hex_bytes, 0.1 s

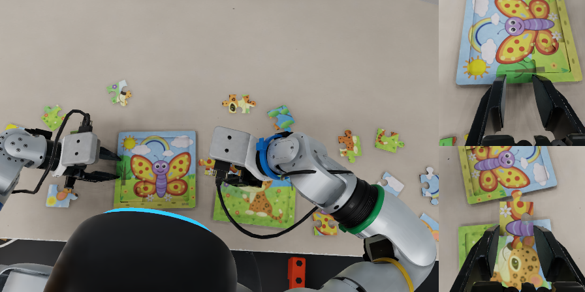R 14 623 167, -57 81 12, 21 0 98, 39. L -192 656 174, 75 67 0, 0 0 -100, 29. Camera 672, 0 95 31, 100 0 0

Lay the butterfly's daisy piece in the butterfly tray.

8597BD83D8257FE7DD9558027F9800800800800A10
